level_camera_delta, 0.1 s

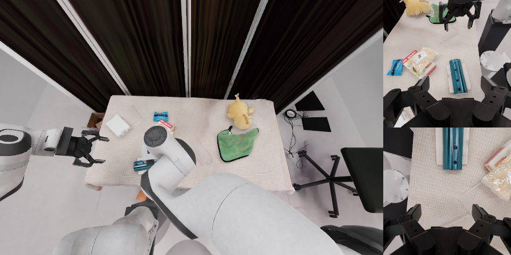R -102 705 132, 0 100 0, -17 0 99, 85. L -372 604 145, 70 71 3, 5 0 -100, 85. Camera 873, 0 92 39, 100 0 0

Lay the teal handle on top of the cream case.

done
